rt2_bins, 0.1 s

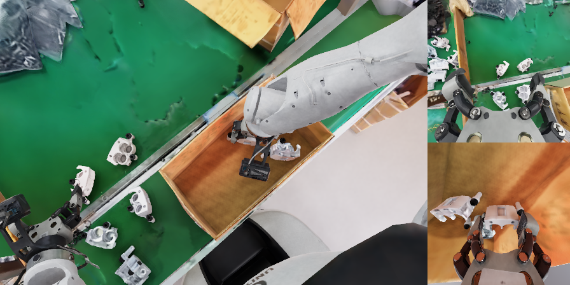R 342 -213 82, 4 7 -100, 75 66 8, 80. L 461 244 249, 81 -13 -57, -13 -99 3, 120. Camera 229 -9 958, 18 -13 -98, -60 -80 0

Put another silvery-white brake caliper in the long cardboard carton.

0 129 124 126 128 128 128 172 128 128 128 128 128 128 0
